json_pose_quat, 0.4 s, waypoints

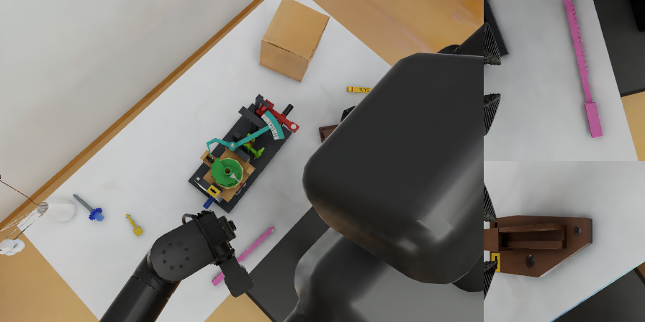R 136 -312 53, 29 40 -87, -81 58 0, 41. L 175 169 148, 1 0 -100, 26 97 0, 31. Camera 140 119 1049, 14 -14 -98, -70 -71 0
{"right": {"position": [0.136, -0.312, 0.053], "rotation": [0.229, -0.442, 0.859, 0.117], "gripper": 0.041}, "left": {"position": [0.175, 0.169, 0.148], "rotation": [0.006, 0.130, 0.991, 0.001], "gripper": 0.031}}

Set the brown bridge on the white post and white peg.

{"right": {"position": [0.146, -0.300, 0.028], "rotation": [0.232, -0.442, 0.859, 0.116], "gripper": 0.042}}
